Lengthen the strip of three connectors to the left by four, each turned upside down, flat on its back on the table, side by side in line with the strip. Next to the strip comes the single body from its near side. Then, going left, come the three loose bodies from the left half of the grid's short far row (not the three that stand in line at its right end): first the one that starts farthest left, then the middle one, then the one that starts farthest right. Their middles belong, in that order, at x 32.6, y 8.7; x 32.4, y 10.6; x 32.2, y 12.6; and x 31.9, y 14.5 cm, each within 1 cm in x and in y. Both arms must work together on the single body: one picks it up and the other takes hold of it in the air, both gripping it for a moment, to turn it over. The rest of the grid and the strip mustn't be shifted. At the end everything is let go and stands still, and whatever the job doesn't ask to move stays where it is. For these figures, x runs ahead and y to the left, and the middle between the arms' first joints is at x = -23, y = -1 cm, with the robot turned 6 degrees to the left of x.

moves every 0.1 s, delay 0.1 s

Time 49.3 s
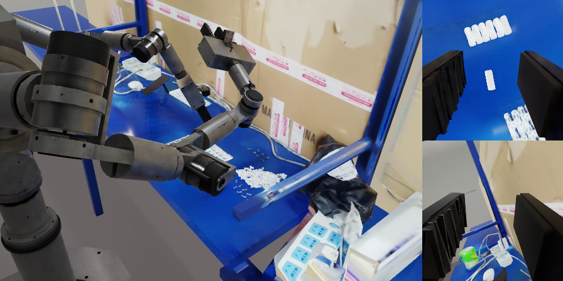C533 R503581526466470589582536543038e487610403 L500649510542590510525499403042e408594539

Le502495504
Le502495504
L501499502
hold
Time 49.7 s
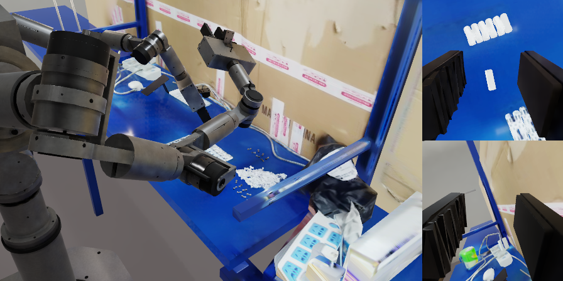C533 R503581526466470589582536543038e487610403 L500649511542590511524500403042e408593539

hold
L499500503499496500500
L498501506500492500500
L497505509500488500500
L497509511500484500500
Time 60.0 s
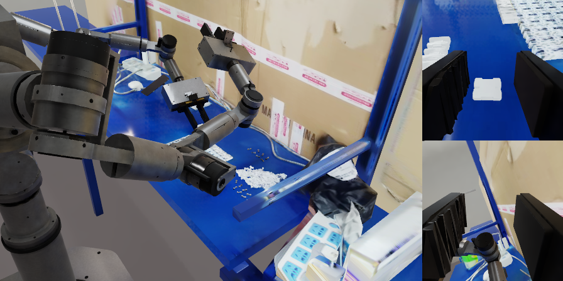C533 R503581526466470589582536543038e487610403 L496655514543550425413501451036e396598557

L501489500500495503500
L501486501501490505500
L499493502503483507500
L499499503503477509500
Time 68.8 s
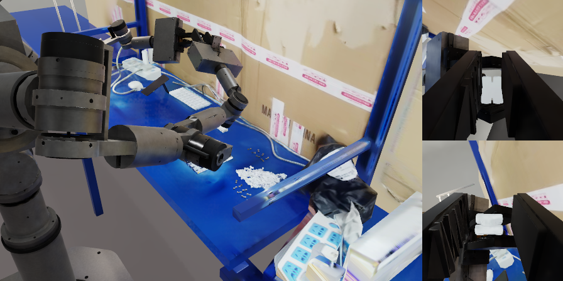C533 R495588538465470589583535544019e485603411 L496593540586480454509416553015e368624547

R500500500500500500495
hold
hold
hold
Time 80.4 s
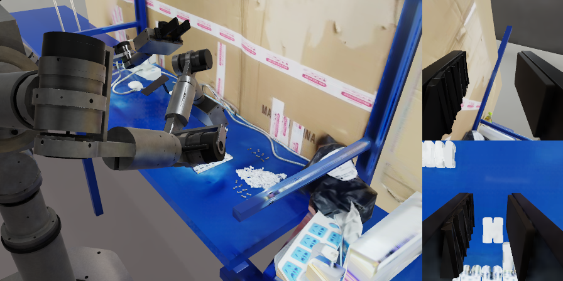C533 R510658495535590526558500419026e484609407 L482581544568439459431467436038e369626542

R500503500
hold
hold
hold
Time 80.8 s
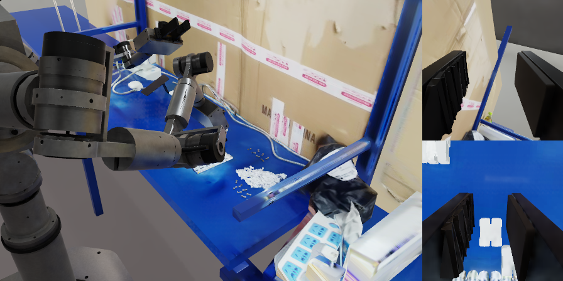C533 R511659495535590526558500419026e483609407 L482581544568439459431467436038e369626542

hold
R500500499500500500485
R500500499500500500485
hold
hold
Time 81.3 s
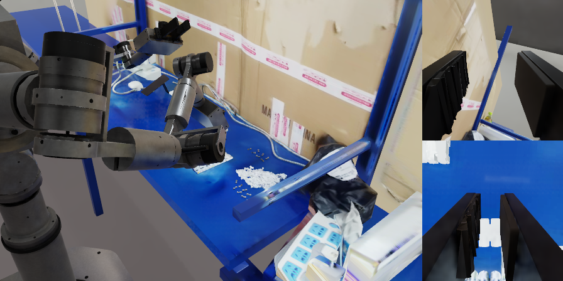C533 R511659495535590526558500419015e484609407 L482581544568439459431467436038e369626542

hold
R500499500500500500506 L503500498
R500497501 L506500496
R498490504502500502500 L512499491501499499500
R496483506504500504500 L518499487
R490483516509501510500 L520499486501499499500
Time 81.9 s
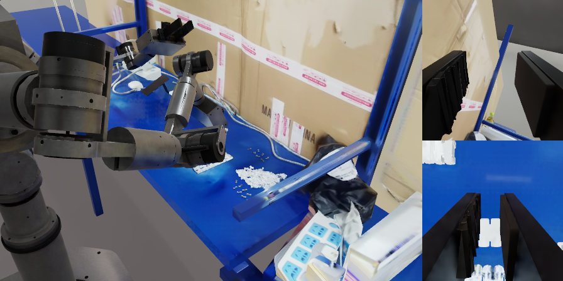C533 R509656496533590528558504419015e484609407 L487581541568439459431468435038e372625541

R484486524513502516500 L520499486
R479481531518503522500 L514499489
R476476537521503525500 L509499493500500499500
R479465538522503527500 L504500497e502497507
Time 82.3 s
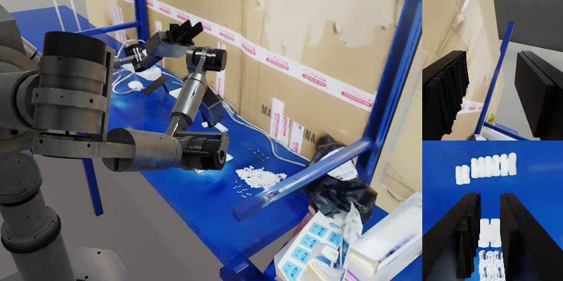C533 R501646510508586551549542423015e484609407 L493581536568439459432469434038e377623540

R482455537523503528500e505499498 Le498498509
R488444533523504527500e507498498
R493437529523503527500
R501428524523503527500
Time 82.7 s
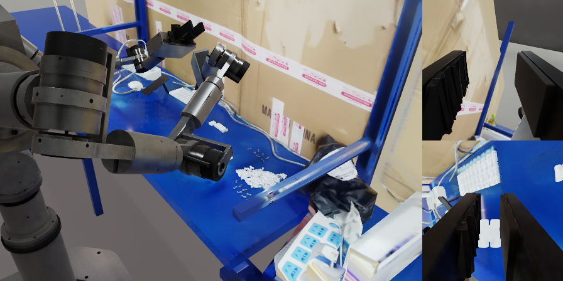C533 R495623525480559578520580444015e485608407 L493581536567438459431469434038e377623541

R506422519523503527500
R511428513520503524500
R515435507517502521500
R513453503513502515500e509495500 Le497498507
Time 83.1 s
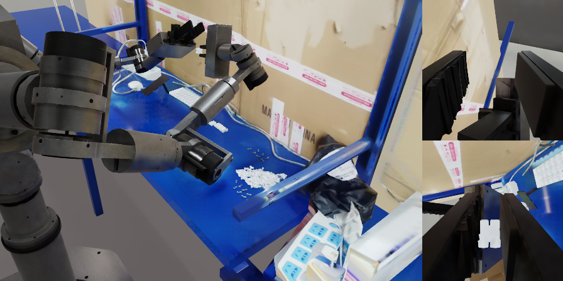C533 R500592531468523592486595471015e486605408 L493581536567438459431469434038e377623541

R510469501508501509500e509498497 Le497498508
R504488500503500504500
R502497500
hold
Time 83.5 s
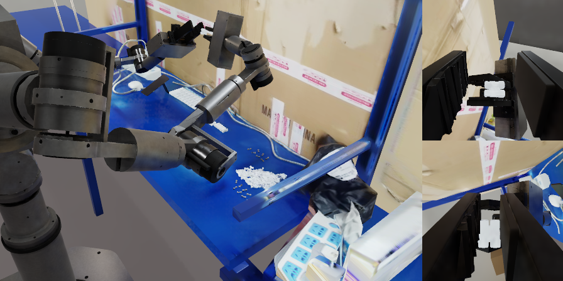C533 R502585531467514593478595478015e488604409 L493581536567438459431469434038e377622543

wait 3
L501500499
L502500496
L506500492501500500495
L509500488501500500495
L510499488
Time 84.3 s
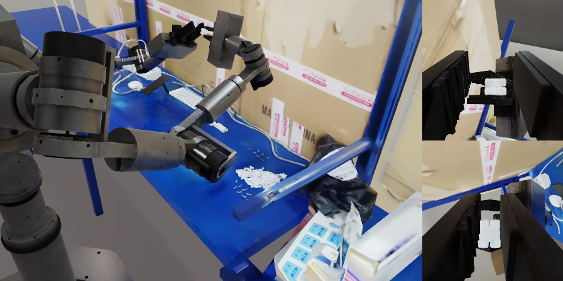C533 R502585531467514594478595478015e488604409 L495581533567439459432470434033e378622542

L509500490
L506499494
L503499496
L501500498e500498506
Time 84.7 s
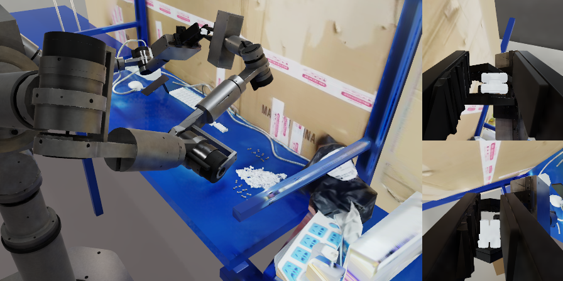C533 R502585531467514594478595478015e488604409 L498581530567439459432470434033e380621541

Le499498506
hold
hold
hold
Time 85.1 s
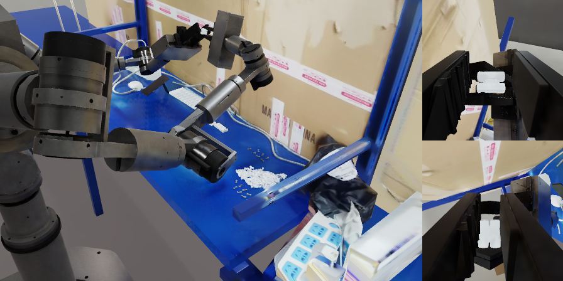C533 R502585531467514594478595478015e488604409 L498581529567439458431470434033e380621542

L500500500500500500481
L500500500500500500481
L500500500500500500495
hold
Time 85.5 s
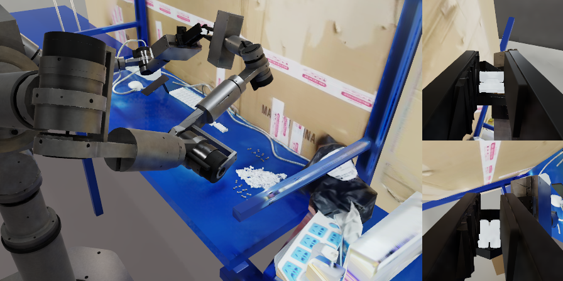C533 R502585531467514593478595478015e488604409 L498581529567439458431470434019e380621542

hold
L500500500500500500506
hold
R500500500500500500516
R500499500500500500516
R500500500500500500505
hold
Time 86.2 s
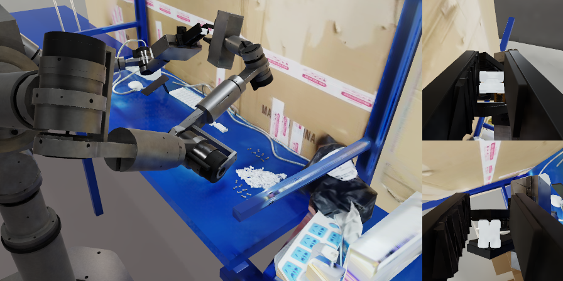C533 R502585531467514593478595478031e488604408 L498581529567439458431470434019e380621542

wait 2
R502500497 L499500501
R505501494 L498500503
R502515492496500495500 L498507503505502503500
R498528490493499492500 L498514502509503506500
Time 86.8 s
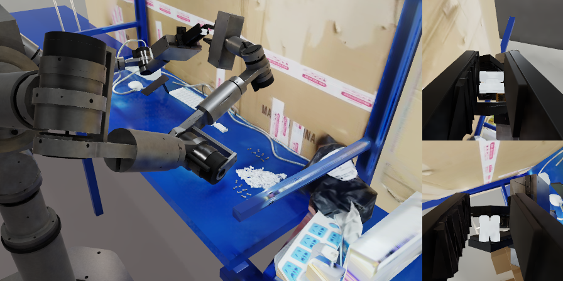C533 R503588529468518593482595475031e488606407 L498583531568443455431471433019e379620546

R487550492487498486500 L500526500516503510500
R477567495482497481500e503508491 L503536497522505513500
R478576489479496477512e505507491 L505546496527506515500
R482580482476496474512 L506552496530506517500
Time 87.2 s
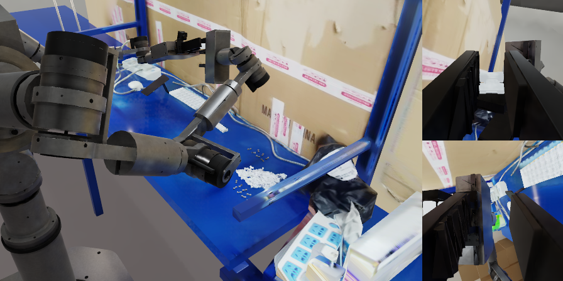C533 R495613526472547584506588453039e489608404 L499597529572470437431479431019e377615556

R493572474476496473500 L504556497531507518500
R501562468476495474500 L503557498531507518500
R511548462476496474500 L503555500531507518500
R517538458476496473500 L502555501531508517500
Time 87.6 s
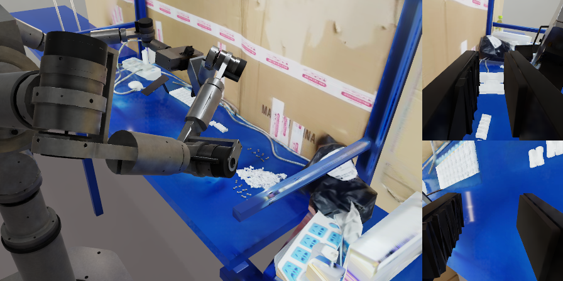C533 R496643509497584553542550424043e491608404 L500625528564528429427494432019e383602566

R522522456477496474500 L502552502531507517500e528475500
R525511455478496475500 L502550502531507517500e532477491
R523505465483497480500 L502542502525506514500
R519504473486497484500 L502536503521505512500
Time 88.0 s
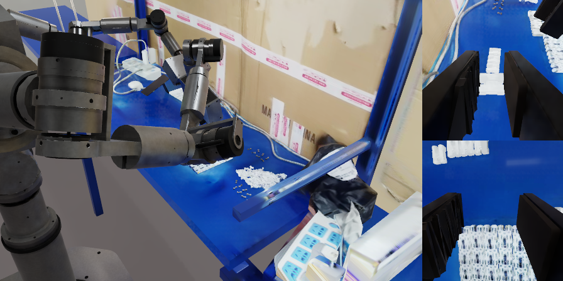C533 R504649493522593529555513418043e493606405 L501643529549564441422502437019e393593566

R512504484492498490500e493502503 L501526502514503508500
R506505493496499495500e490505501 L501516501507502504500
R501505496 L500510500503501502500
L500503500
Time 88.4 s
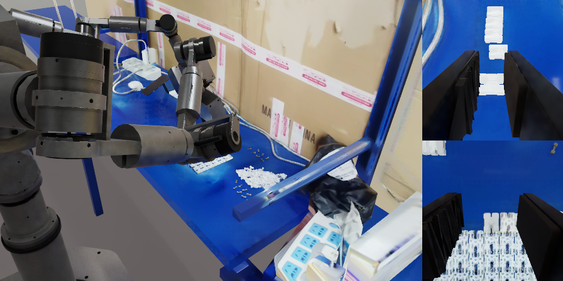C533 R508650488531593521558500418043e492606406 L501652530541576450420504440019e399589561

hold
hold
hold
hold
R500502501500500500460 L501501498
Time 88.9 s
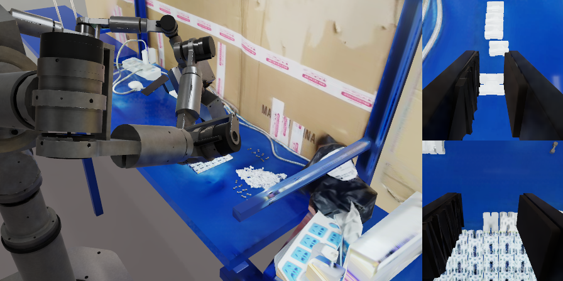C533 R508650488531593521557500418030e492606406 L501652530541576450420504440019e400589561

R499504501500500500460 L502502496
R498509501500499500483 L505506491
R498514501 L507509488
R499516500 L505511489
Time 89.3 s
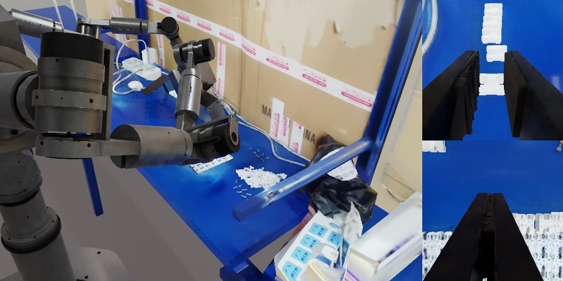C533 R508653489531593522558500419000e491607406 L503654526541576449420504440019e401590559

R500516499 L503511494
R500512499e492507497 L501509497
R500507499e492505498 L500505499
R501503502 L500502500
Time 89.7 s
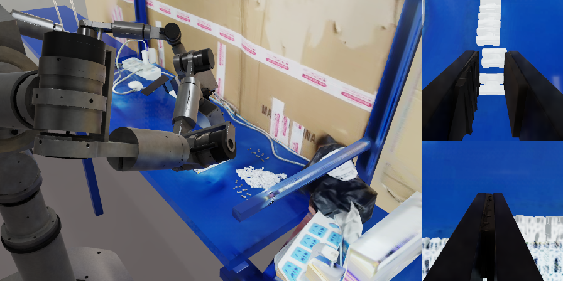C533 R508658489531592522558500419000e489609405 L503658525541576450420504441019e403590556

R503501503
R507501506
R510501508
R508500506
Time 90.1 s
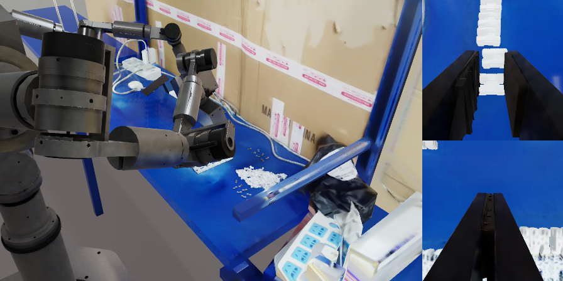C533 R511658492531592523559500419000e489608406 L503658525541576450420504441019e403590556

R505500503
R502494501
R501488500
R501489499500500500536
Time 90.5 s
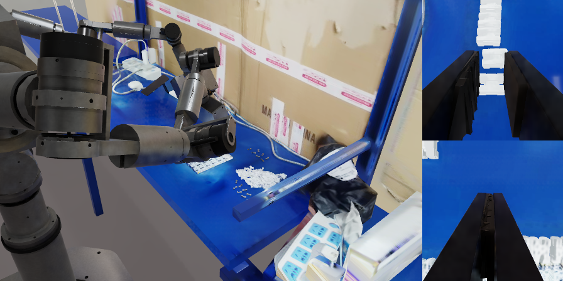C533 R511657492531593521558499419000e489606407 L503658525541576450420504441019e403590556

R501491498501500500536e497501500
R501495499500500500518e496502500
hold
hold
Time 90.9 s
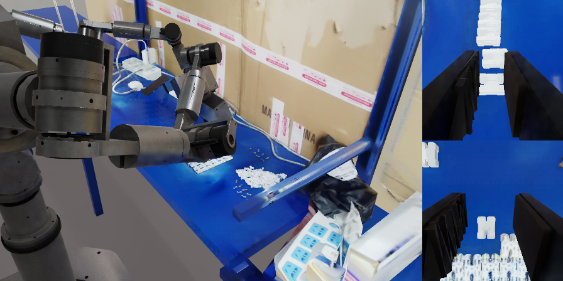C533 R512654491531593521558499419037e489606407 L503658525541576450420504441019e403590556

hold
hold
R499503500500500500490
R498506500500500500490
R497510501
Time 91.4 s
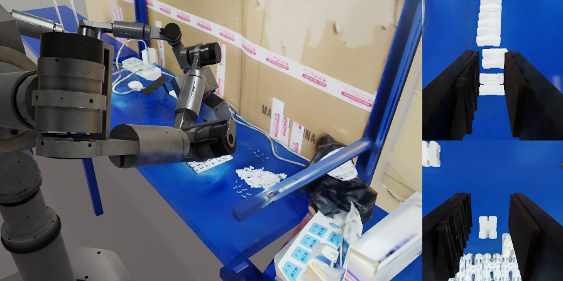C533 R512655492531593522558500419027e489606407 L503658525541576450420504441019e403590556

R497514500
R498512500
R499509499
R500504500
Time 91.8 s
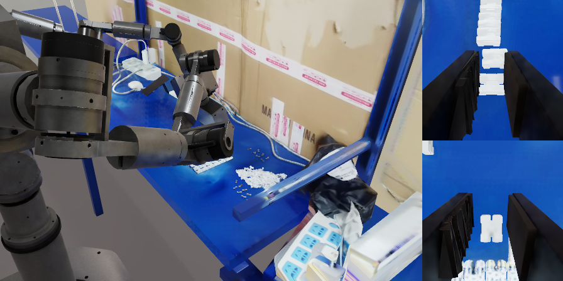C533 R511659492531593522559500419027e488607407 L503658525541576450420504441019e403590556

hold
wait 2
L501501499
L502503498
R500500499500500500484 L501502498500500500514
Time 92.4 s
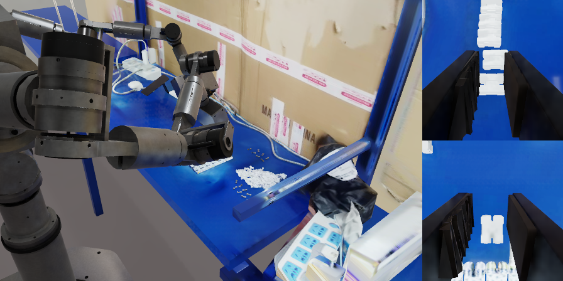C533 R511659492531593522559500419021e488608407 L504658524541576450420504440023e403590555

R500500500500500500484 L500501499500500500510
hold
hold
hold
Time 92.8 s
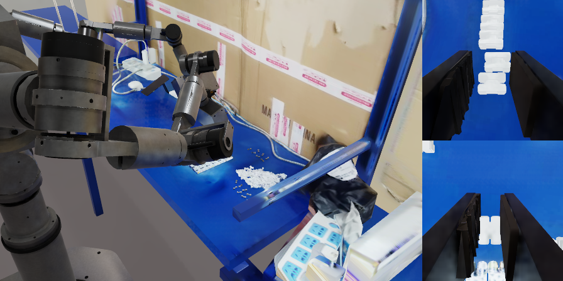C533 R511659492531593522559500419015e488608407 L504658524542576450420504440029e403590555

R500500499500500500506
hold
R500499500 L499496500
R500497500 L499492500
R498490504502501503500 L498480502495499497500
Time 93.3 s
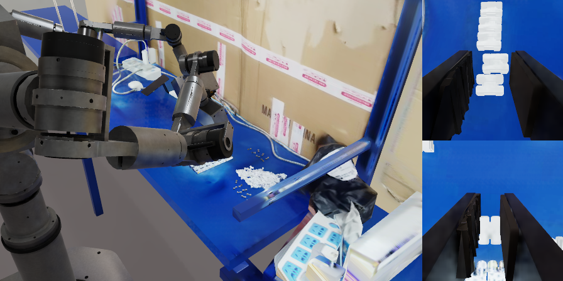C533 R511659492531593521559500419015e488607407 L504657524541576449420504441029e401591557

R495483507504501505500 L497470504491498495500
R488483516509501510500 L492463510484496491500
R483486524514502515500 L489459513478495487500
R478481532518503521500 L487453516473493485509
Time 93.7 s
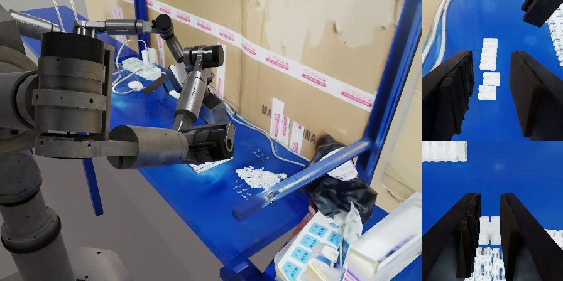C533 R506653499517593533556518419015e488607407 L501642527552557436423500437029e392596564

R475475537521504526500 L488446515470492483509
R478464538523504527500 L490444513469492483500
R481455536523504527500 L491442511469492483500e477532485
R487443533523504527500 L493440508469493483500e484533476
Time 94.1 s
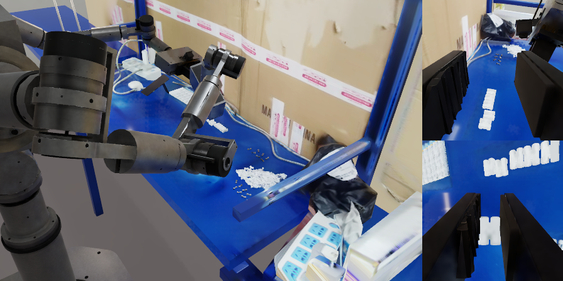C533 R496634517483573566532568434015e487608406 L497614533570503429430486430037e378609563

R491436529523503528500 L494441505469493483500
R500427524523503528500 L495443502469493483500
R507421519523504527500 L496445500469493483500
R513426512520504524500 L497455498474494485500
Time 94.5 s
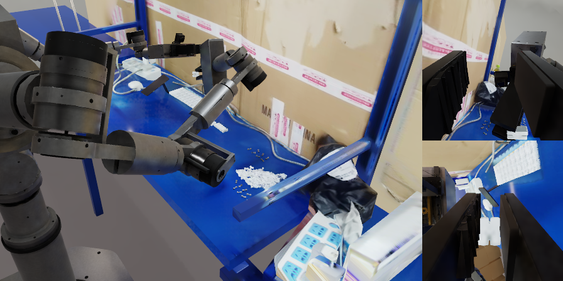C533 R497603526465535587496592461015e487606407 L494590533571456445431473433037e375619551

R516434507518503521500e509493502 L498464497479495488500
R514452503513502514500e510495499 L499477499486497492500
R511470500507501509500 L498487499492498495500
R506485500503500505500 L499495500496499498500
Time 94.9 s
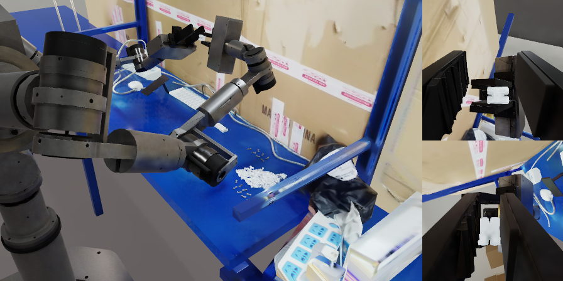C533 R501586527462514592478595477015e488605407 L494582533568440458431468435037e376623541

R502496500
hold
hold
hold
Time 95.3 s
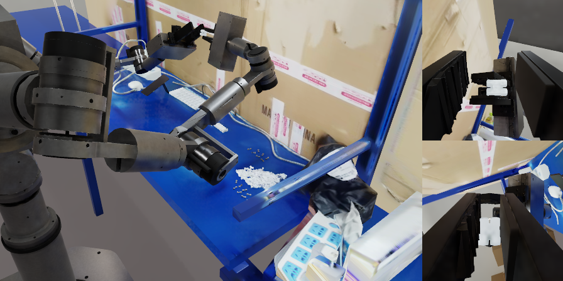C533 R501585528462513592476594477015e489604408 L494581532567439458431468435037e377623540

hold
L501499498
L501500495
L504499491501500500495
L507499488501500500495
L508499489
L509499490
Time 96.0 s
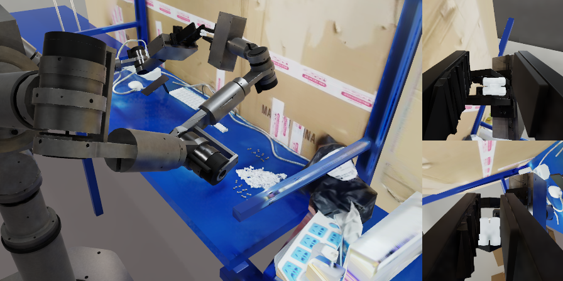C533 R501585528462513592476594477015e489604408 L496581529568439458431468435033e378623539

L506500493e503497505
L503500497e500497507
hold
hold
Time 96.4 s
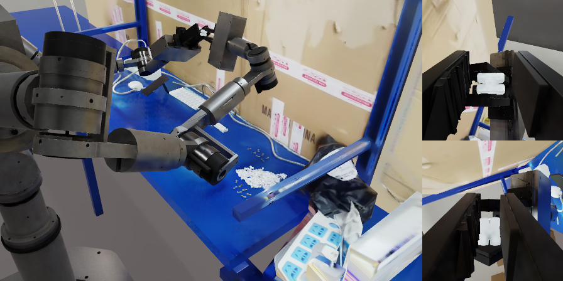C533 R501585528462513592476594477015e489604408 L498581526567439458431468435033e379622539

hold
hold
L500500500500500500481
L500500500500500500481
hold
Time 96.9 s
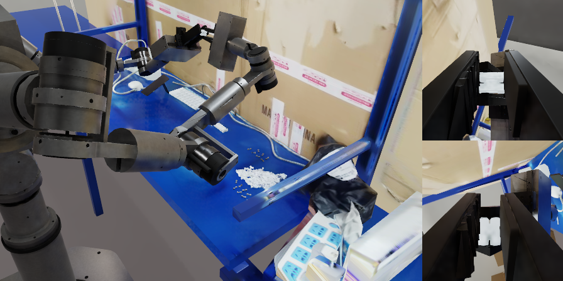C533 R501585528462513592476594477015e489604408 L498581526567439458431468435019e379622539

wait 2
L500500500500500500506
hold
R500500500500500500516
R500500500500500500516
R500500500500500500505
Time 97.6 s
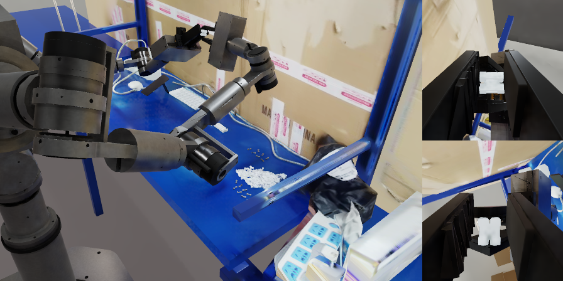C533 R501585528462513592477595477031e489604408 L498581526567439458431468435019e379622539

hold
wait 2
R502500497 L499500501
R505501494 L497500502
R502515492497500496500 L497507503505501503500
